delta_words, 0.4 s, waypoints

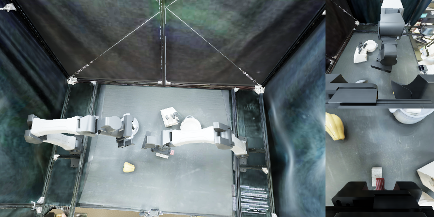R 9 1278 269, -15 99 4, 25 0 97, 21. L -163 1102 302, 75 66 2, 3 1 -100, 74. Camera 1341, -1 93 38, 100 1 0

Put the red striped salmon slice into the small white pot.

R right 43 up 51 away 18 cw 15 tipleft 4 close 21 L right 0
